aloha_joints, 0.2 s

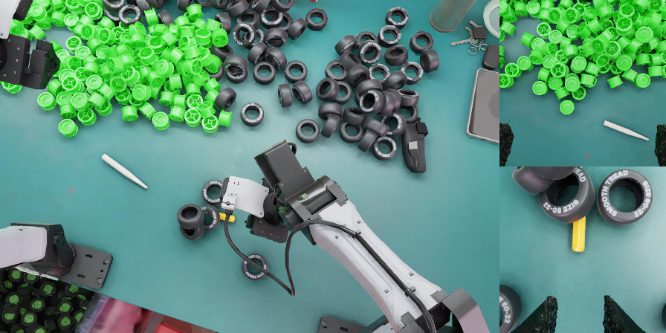R joints 48 88 55 -40 -19 -42, 172 -37 74, -5 42 -90, 100 4 -4, 33. L joints 12 77 98 -84 6 11, 273 354 299, 46 0 -89, 0 -100 0, 94. Camera 9 -75 936, 28 8 -96, 27 -96 0
[0.211, 1.337, 1.712, -1.469, 0.100, 0.185, 1.00, 0.836, 1.530, 0.967, -0.706, -0.332, -0.726, 0.35]

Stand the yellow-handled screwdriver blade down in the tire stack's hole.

[0.211, 1.337, 1.712, -1.469, 0.100, 0.185, 1.00, 0.868, 1.471, 0.840, -0.440, -0.434, -0.637, 0.34]
